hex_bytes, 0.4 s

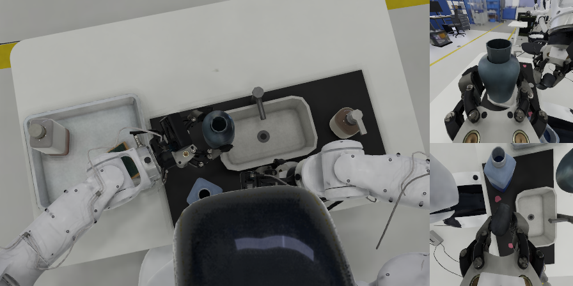R 103 1162 81, -54 84 -6, -9 2 100, 38. L 10 1087 195, 89 6 45, 45 0 -89, 73. Camera 1348, 0 99 15, 100 0 0

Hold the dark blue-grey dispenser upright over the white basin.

69977E9D774580B926FFF800800800800800800BA7
